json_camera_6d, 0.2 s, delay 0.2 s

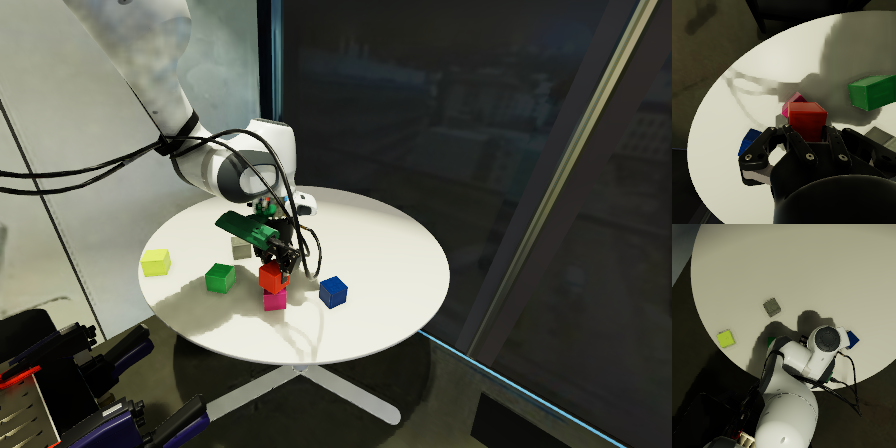R -143 121 649, -11 88 46, -84 -33 43, 46. Camera 509, 9 -88 -47
{"arm": {"position": [-0.143, 0.121, 0.649], "rotation": [-0.534, 0.340, -0.774, -0.839, -0.331, 0.432], "gripper": 0.046}}

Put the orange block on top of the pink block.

{"arm": {"position": [-0.143, 0.128, 0.654], "rotation": [-0.532, 0.350, -0.771, -0.840, -0.330, 0.430], "gripper": 0.007}}
